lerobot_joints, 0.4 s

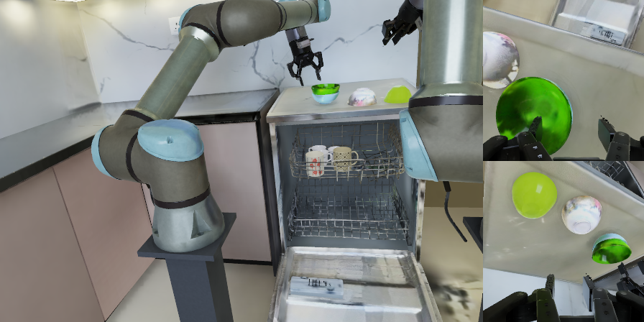R joints 79 -72 98 -160 -61 -27, 752 -180 -405, 68 37 -63, -48 88 0, 35. L joints 71 -34 32 -94 -102 -38, 846 102 -533, 2 -22 -97, -34 92 -22, 66. Camera -564 -4 -329, 90 28 -34, 25 -96 -12
{"right_j1.pos": 79.3, "right_j2.pos": -71.9, "right_j3.pos": 97.9, "right_j4.pos": -160.0, "right_j5.pos": -61.2, "right_j6.pos": -26.9, "right_grip.pos": 40, "left_j1.pos": 71.2, "left_j2.pos": -34.3, "left_j3.pos": 32.1, "left_j4.pos": -93.7, "left_j5.pos": -102.4, "left_j6.pos": -38.3, "left_grip.pos": 76}

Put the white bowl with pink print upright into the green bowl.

{"right_j1.pos": 79.3, "right_j2.pos": -71.9, "right_j3.pos": 97.9, "right_j4.pos": -160.0, "right_j5.pos": -61.2, "right_j6.pos": -26.9, "right_grip.pos": 40, "left_j1.pos": 71.6, "left_j2.pos": -34.0, "left_j3.pos": 26.9, "left_j4.pos": -88.8, "left_j5.pos": -102.5, "left_j6.pos": -38.0, "left_grip.pos": 75}
